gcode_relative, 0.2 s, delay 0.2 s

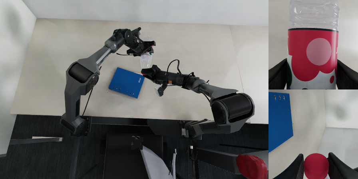R 267 -37 172, 32 88 -35, 14 32 93, 31. L 402 -49 154, 15 -55 -82, 2 -83 55, 59. Camera -41 15 878, 29 0 -96, 3 -100 1

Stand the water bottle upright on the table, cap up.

T1 G91 G1 X0.0 Y0.0 Z0.0 A0.0 B0.0 C0.0 S22.6
T2 G91 G1 X0.0 Y0.0 Z0.0 A0.0 B0.0 C0.0 S53.2
